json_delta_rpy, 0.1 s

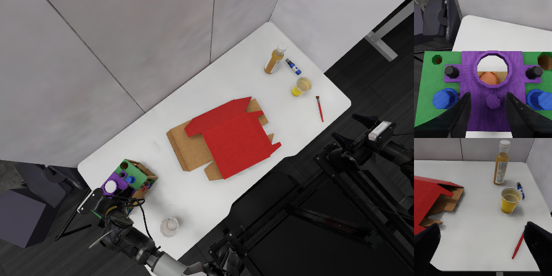R 117 -310 237, 88 3 -48, 4 -100 1, 100. L 424 474 217, 49 13 -86, 26 -97 0, 39. Camera 280 197 948, 15 -13 -98, -62 -78 1

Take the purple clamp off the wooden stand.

{"left": {"position": {"x": 1.0, "y": 0.3, "z": -1.6}, "grip": 0.39}}
